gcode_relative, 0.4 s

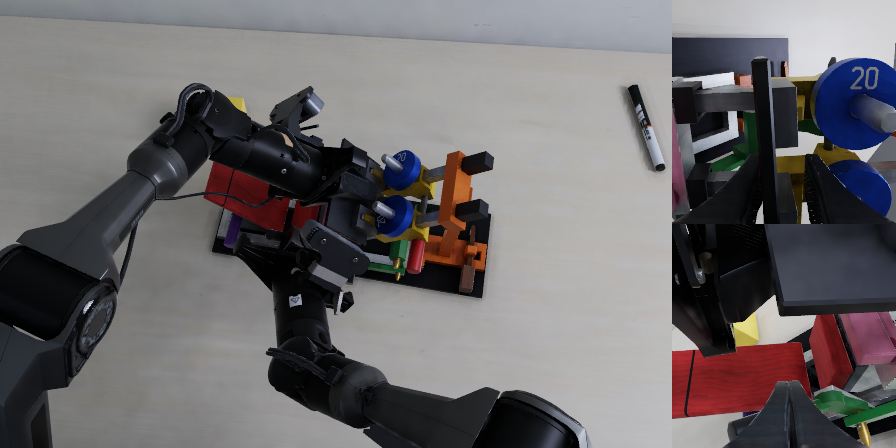R 347 76 108, 86 21 -47, -16 -77 -62, 0. L 398 0 149, 3 -77 -63, -6 -63 77, 24. Camera -1 -14 951, 40 4 -91, 10 -99 0

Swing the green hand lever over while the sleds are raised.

T1 G91 G1 X-0.3 Y0.5 Z-0.4 A0.0 B0.1 C0.1 S0.0
T2 G91 G1 X-0.4 Y1.8 Z-2.1 A0.0 B0.0 C0.0 S24.6
